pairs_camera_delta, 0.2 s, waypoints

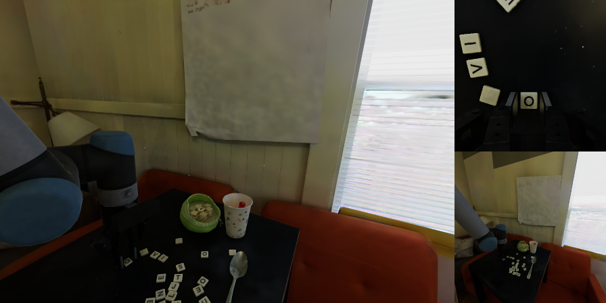R -246 255 466, -4 96 26, -55 20 -81, 25. Camera 400, 4 -96 -26

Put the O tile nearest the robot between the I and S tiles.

position x=+0 y=+0 z=+0 grip=-25
